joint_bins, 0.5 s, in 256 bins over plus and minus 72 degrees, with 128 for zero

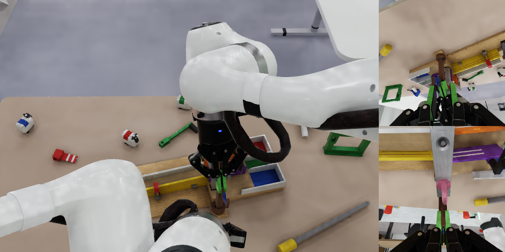R joints 19 23 23 -91 6 86 32, 382 -29 121, -50 -11 -86, 20 -98 0, 6. L joints -53 -28 -13 -147 31 137 111, 266 8 184, 53 -12 -84, 22 98 0, 27. Camera -13 47 836, 62 -1 -79, -2 -100 0

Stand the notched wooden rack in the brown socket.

128 129 128 127 128 130 128 0 128 128 128 128 128 128 128 77
